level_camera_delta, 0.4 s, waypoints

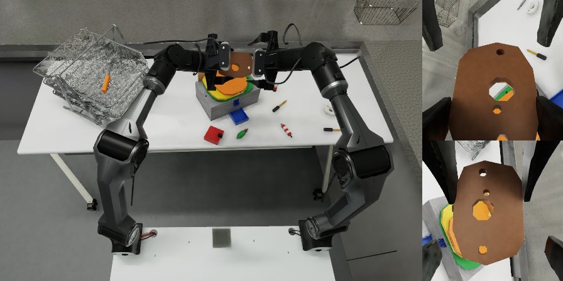R 128 562 578, -59 60 54, 1 -66 75, 96. L 61 582 589, 74 52 44, -1 66 -75, 76. Camera 895, 1 87 49, 100 -1 0

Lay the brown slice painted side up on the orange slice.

R522480478498500500501 L501499500501500500490
